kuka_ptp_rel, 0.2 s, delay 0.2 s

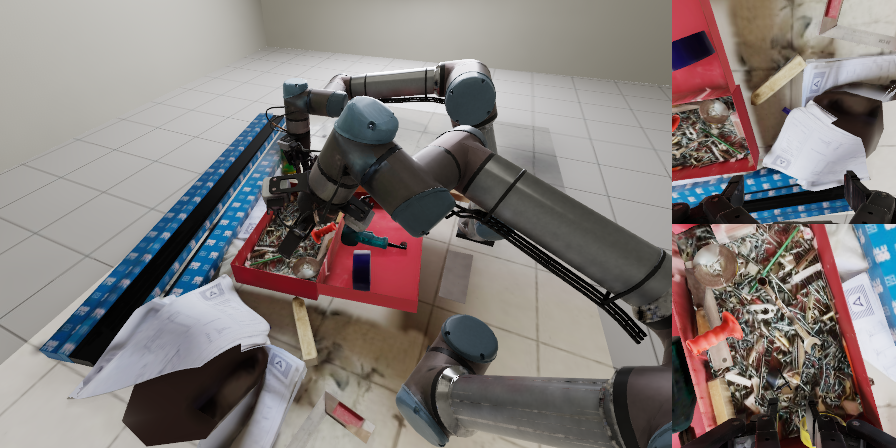R joints 99 -65 75 -100 -89 107, 633 -81 234, 0 0 -100, 99 -12 0, 27. L joints 73 -125 112 -103 -82 -16, 377 381 419, 46 0 -89, -2 100 0, 88. Camera 110 769 872, 31 -68 -66, -91 -42 0

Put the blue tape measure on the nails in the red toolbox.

R: PTP_REL {A1 -3.08, A2 1.93, A3 -0.35, A4 -1.64, A5 -0.04, A6 2.47}
R: GRIP(27.6)
L: GRIP(87.6)
